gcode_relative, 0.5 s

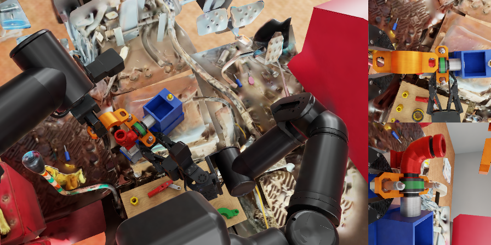R 444 -53 164, 87 38 -31, 40 -92 0, 38. L 448 65 347, 0 -7 -100, -94 -33 2, 38. Camera 7 4 1167, 41 -16 -90, -38 -93 0

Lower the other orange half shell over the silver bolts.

T1 G91 G1 X0.0 Y0.0 Z0.0 A0.0 B0.0 C0.0 S0.0
T2 G91 G1 X7.5 Y-27.9 Z-6.0 A1.3 B2.3 C-19.7 S0.0
